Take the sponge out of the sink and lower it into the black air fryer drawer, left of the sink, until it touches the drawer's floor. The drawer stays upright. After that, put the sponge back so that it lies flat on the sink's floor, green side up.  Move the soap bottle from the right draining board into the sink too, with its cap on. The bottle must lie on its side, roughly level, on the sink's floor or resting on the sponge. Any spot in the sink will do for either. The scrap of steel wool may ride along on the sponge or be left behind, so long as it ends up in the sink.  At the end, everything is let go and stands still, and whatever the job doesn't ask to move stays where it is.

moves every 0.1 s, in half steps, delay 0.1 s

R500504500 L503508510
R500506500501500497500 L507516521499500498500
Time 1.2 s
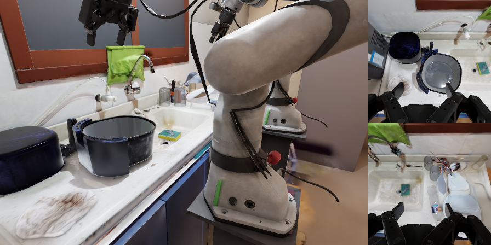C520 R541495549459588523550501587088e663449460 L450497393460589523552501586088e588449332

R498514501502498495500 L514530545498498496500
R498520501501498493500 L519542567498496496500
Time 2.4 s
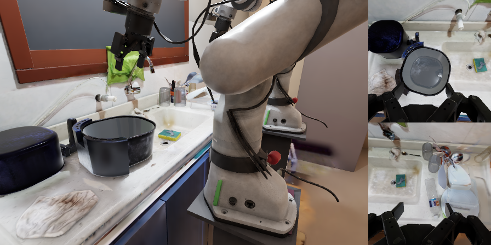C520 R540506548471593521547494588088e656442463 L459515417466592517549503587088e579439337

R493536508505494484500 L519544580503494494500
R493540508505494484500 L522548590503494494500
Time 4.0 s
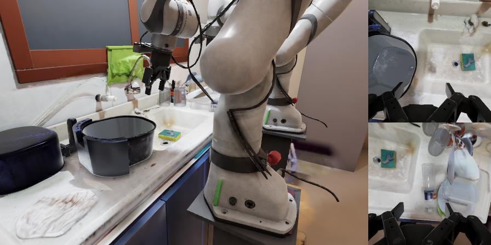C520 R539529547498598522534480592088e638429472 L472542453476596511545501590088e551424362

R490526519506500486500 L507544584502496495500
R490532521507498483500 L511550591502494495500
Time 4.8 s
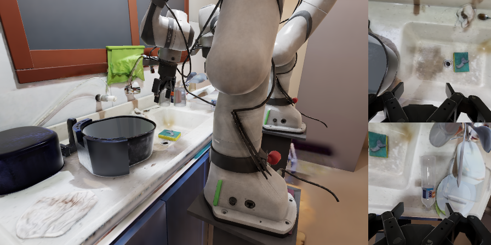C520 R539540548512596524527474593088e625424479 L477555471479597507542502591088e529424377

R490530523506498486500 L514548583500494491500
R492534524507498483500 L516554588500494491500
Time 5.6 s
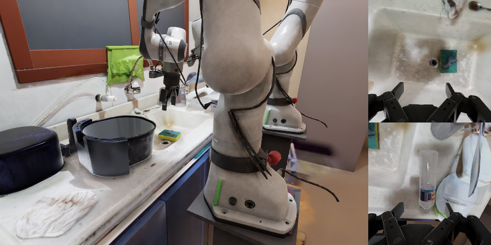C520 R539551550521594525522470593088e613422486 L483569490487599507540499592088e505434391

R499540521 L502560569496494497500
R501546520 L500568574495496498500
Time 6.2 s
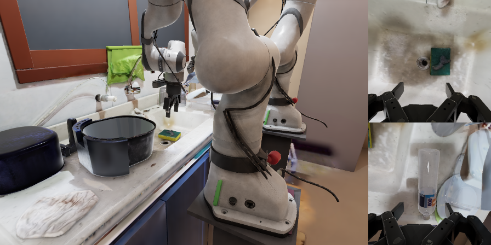C520 R539560552522594525522470593088e606422491 L485582501491599505539499592088e496446404

R503530514 L492560558
R503526514 L492556554
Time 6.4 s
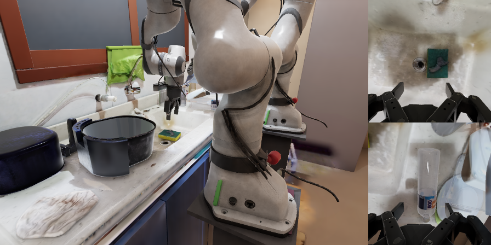C520 R539562553522594525522470593088e604422493 L486587505491599505539499592088e495450408

R502520512 L488550547
R502514512 L485544544500496504500
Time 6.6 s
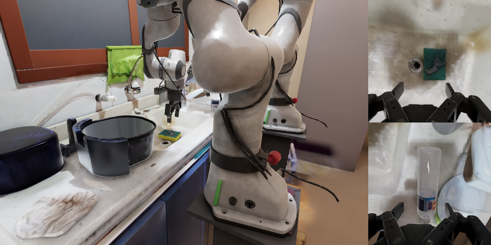C520 R540564553522594525522470593088e602422494 L486592508491600504539499592088e494454411

R501512511 L485538541501496506500
R501510511 L487532536501498506500
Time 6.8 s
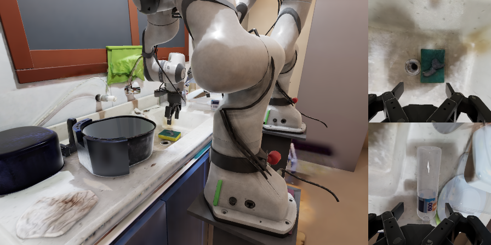C520 R540566554522594525522470593088e601422495 L486595510492600504538499592088e493457414

R501508511 L488526533501498506500
R501504511 L490516528501498506500
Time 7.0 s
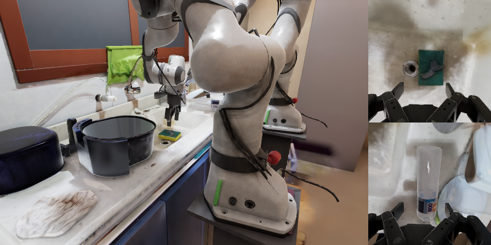C520 R540566554522594525522470593088e601422496 L485598511491600504538499592088e492460415

R501504511 L489514526501498506500
R501504511 L490512523501498506500
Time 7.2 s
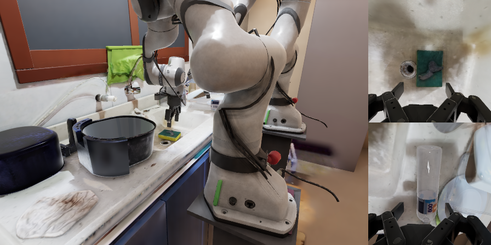C520 R540567554522594525522470593088e600422496 L485599512492600504538499593088e492461417

R501504511 L489514522501498506500
R500504509 L490516523501498506500
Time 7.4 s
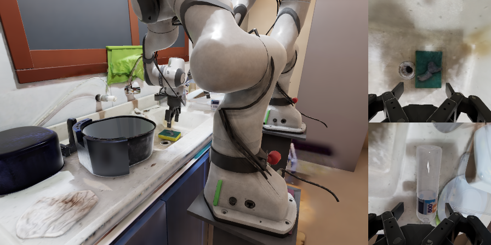C520 R540567554522594525522470593088e600422496 L485600513492600504538499593088e492462417

R500504509 L489514522501498506500
R500502509 L490508521501498506500
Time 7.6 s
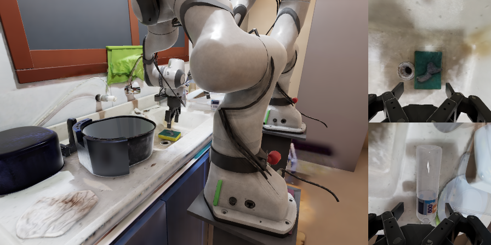C520 R540568554522594525522470593088e600423497 L485601514491600504538499593088e492463418

R500500509 L491504518501498506500
R500500509 L492500515501498506500
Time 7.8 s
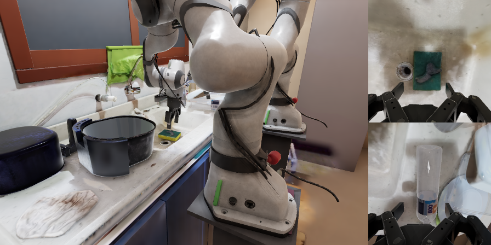C520 R540568554522594525522470593088e600423497 L485602514492600504538499593088e492464418

R500498509 L491498514501498506500
R501498506 L490498512501498506500
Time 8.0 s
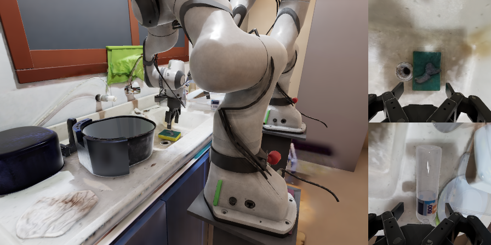C520 R540568555522594526522470593088e600423497 L485602515491600504538499593088e492464419

L492498511
L497500506
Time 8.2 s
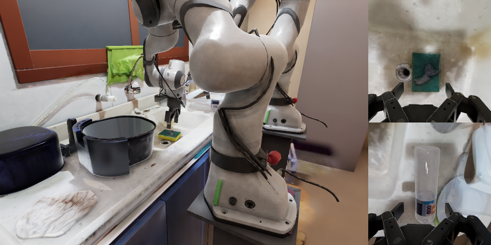C520 R540568555521594526523469592088e600423497 L484602516490599505537499593088e493465419

hold
hold
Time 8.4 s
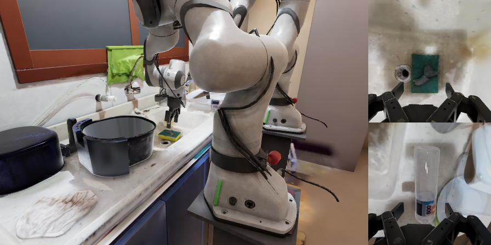C520 R540568555521594526523469592088e600423497 L484602516489599505537499593088e493465419

hold
hold
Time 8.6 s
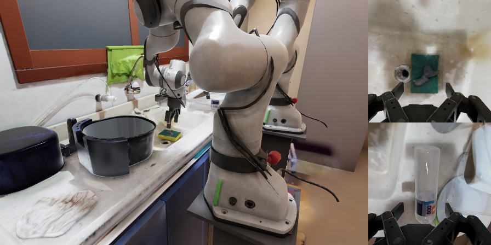C520 R540568555521594527523469592088e600423497 L484602516489599505537500593088e493465420

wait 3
R502506504 L497508499
R501514506 L493516499
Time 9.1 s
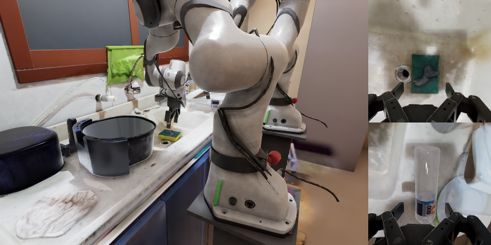C520 R540568555521594527523469592088e600423497 L484602516489599505537500593088e493465420

R500536513 L487536500500502500500
R500558518 L482552505
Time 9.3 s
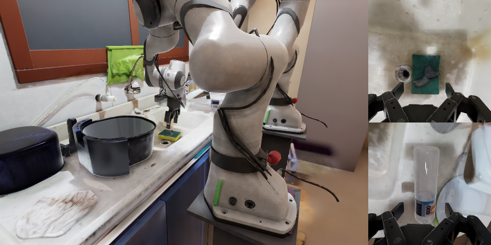C520 R540568556521594527522468592088e599423497 L483603516488599504537500593088e493466420

R498554514 L488546506
R498562514 L493542513
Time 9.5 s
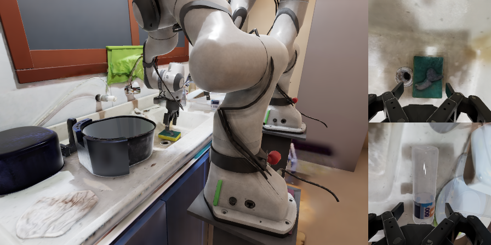C520 R541571557520594528522467592088e598423499 L482606515488599503537502593088e492468421

R498558517 L497534515
R493554522 L498528517504504498500
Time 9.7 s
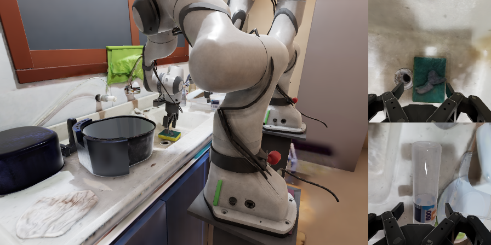C520 R541575557520594528522468592088e595424502 L481610514488599502536503593088e492470422

R492540520 L499518516505504497500
R490538521 L499520516505504497500
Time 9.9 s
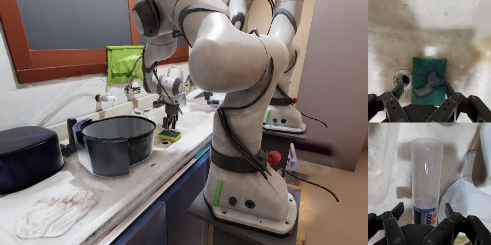C520 R542578557520594528522468592088e593425505 L481612515488599502536503593088e492471422

R490534519 L498520514506506499500
R491532518 L498522514506506499500
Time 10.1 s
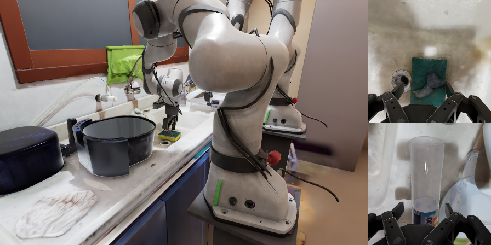C520 R542580558520594527522468592088e592425507 L480613515488599502536503593088e491473423

R494532519 L501522515506506499500
R494530519 L501522515505504497500
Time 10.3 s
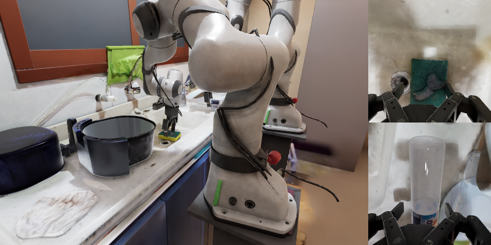C520 R542581558520594527522468592088e590426508 L480614515488599502536503593088e491473423

R494530519 L501524515505504497500
R494530519 L500526513505504497500
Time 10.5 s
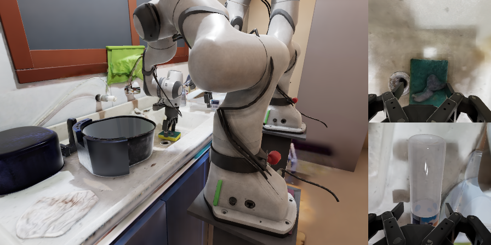C520 R542583559520594527522469592088e589426509 L480615515488599502536503593088e491474424

R493524517 L502520512505504497500
R492520515 L502514512505504497500
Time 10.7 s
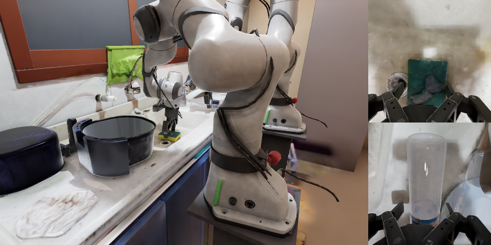C520 R542584559520594527522469592088e589427511 L480617515488599501536503593088e491476424

R494514514 L502506512506504499500
R494512514 L500502513506506499500
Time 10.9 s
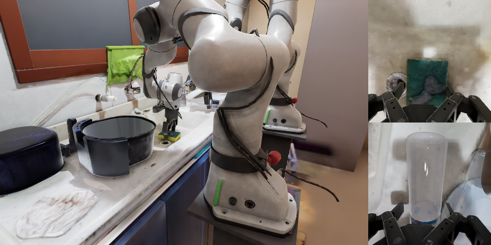C520 R542585559520594527522469592088e588427511 L480618515488599501536503593088e491476425

R494510514 L502500512506506499500
R494510514 L502500512506504499500
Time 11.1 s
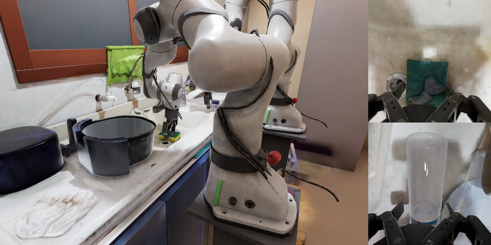C520 R542585560520594527522469592088e588427512 L480618515488599502536503593088e491477425

R495510512 L502502508505504497500
R497510506 L502502504
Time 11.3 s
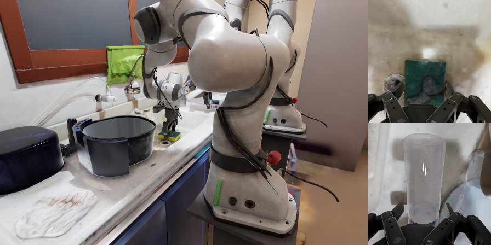C520 R541585561520594527523469592088e587428512 L480618516488599503537501593088e491477425

R496506502
R497502499
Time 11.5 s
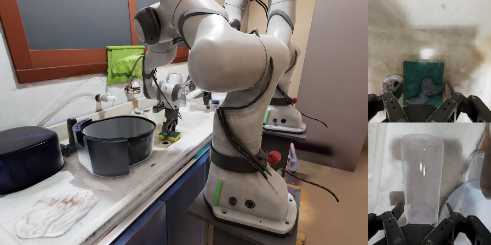C520 R541586561521594527523469592088e586428513 L480618517488599504538500593088e491477425

R498498496
R498496496
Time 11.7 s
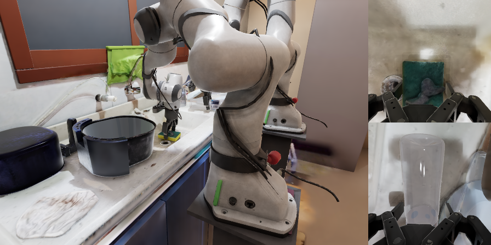C520 R541586562521594526523469592088e586429514 L480618517488599505538500592088e491477425

R500496496
R501496497 L503498496
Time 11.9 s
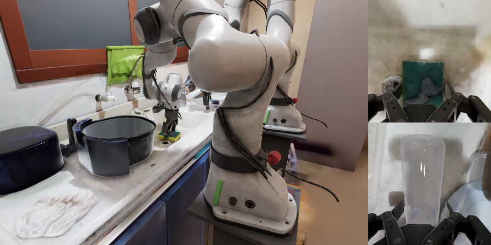C520 R541586561521594526523469592088e586429514 L480618517488599505538500592088e491477425

R501496497 L503498496
R502496499 L503498496
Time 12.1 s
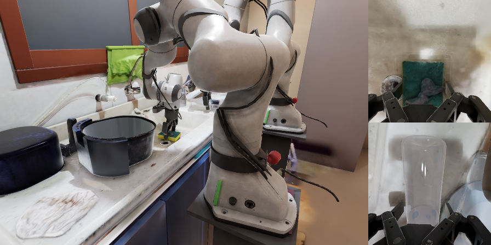C520 R541586561521594526522469592088e586429514 L480618517488599505538500592088e491477425

R502496499 L503498496
R503496501 L503498496
R502496499 L504498498
R502496499 L504498498
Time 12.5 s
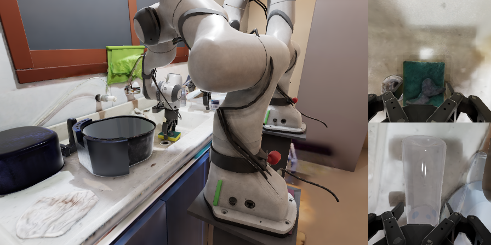C520 R541586561521594526523469592088e586429514 L480618517489599505538500592088e491477425

R502496499 L504498500
R504496498 L503498501
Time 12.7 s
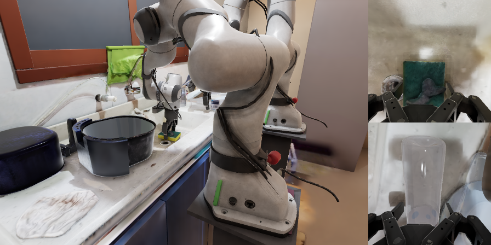C520 R540586561521594527523469592088e586429514 L480619517489599504538500592088e491477425

R504498498
R505500497
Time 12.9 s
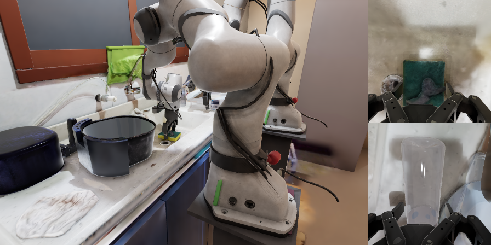C520 R540586561521594527523469592088e586429513 L480618517489599505538500592088e491477425

R505500497
R505500497
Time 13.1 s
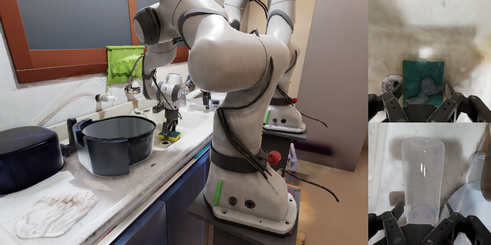C520 R540586561521594527523469592088e586429513 L480618517489599505538500592088e491477425

hold
hold
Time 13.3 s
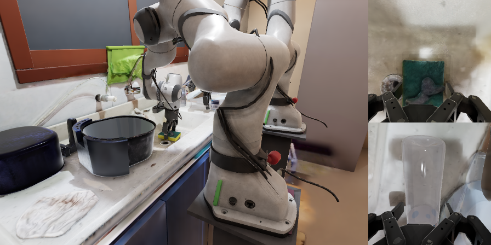C520 R541586561521594527523469592088e586428513 L480618517489599505538500592088e491477425

hold
hold
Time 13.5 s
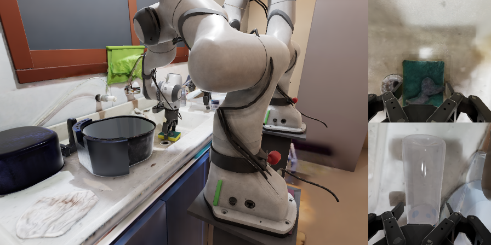C520 R541586561521594527523469592088e586428513 L480618517489599505538500592088e491477425

hold
R500500500500502500460 L499498498498500501460
R500500500500502500460 L499498498498500501460
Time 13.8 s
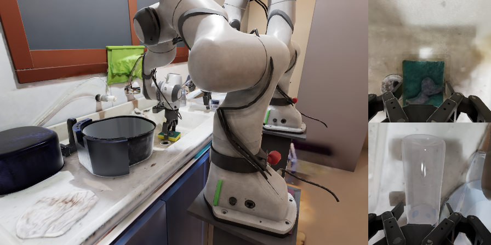C520 R541586561521594527523469592086e586428513 L480618517489599505538500592088e491477425

R500500500500502500460 L499498498498500501460
R500500500500502500460 L499498498498500501460
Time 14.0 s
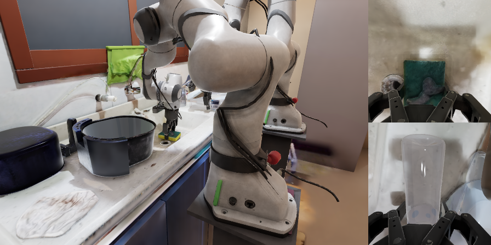C520 R541586561521594527523469592071e586428513 L480618517489599505538500592073e491477425

R500500500500500500460 L500502496498500501460
R500502500499500498460 L500502496498500501460
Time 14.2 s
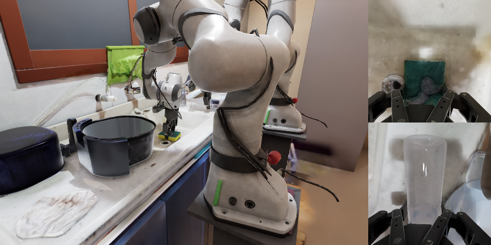C520 R541586561521594527523469592065e586428513 L480618517489599505538500592070e491477425

R500502500499500498460 L500502496498500501460
R500502500499500498460 L500502496
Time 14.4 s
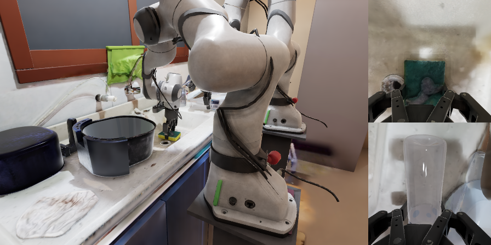C520 R541586561521594527523469592065e586428513 L480618517489599505538500592070e491477425

L500502496
L500502496
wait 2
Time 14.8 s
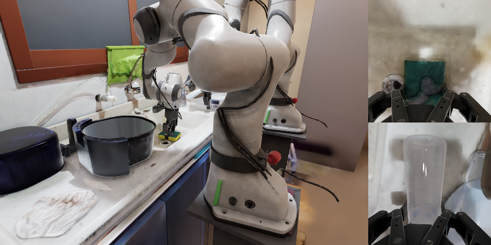C520 R541586561521594527523469592065e586428513 L480618517489599505538500592070e491477425

R496492497 L501490493
R495480494497496499490 L503478489
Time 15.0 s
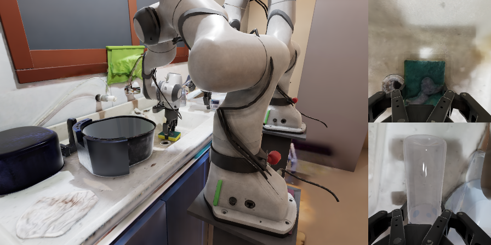C520 R541586561521594527524469592065e586428513 L480618517489599505538500592070e491477425

R492468493497492499490 L509452478500502500490
R489458492497490499490 L511426469500504500490
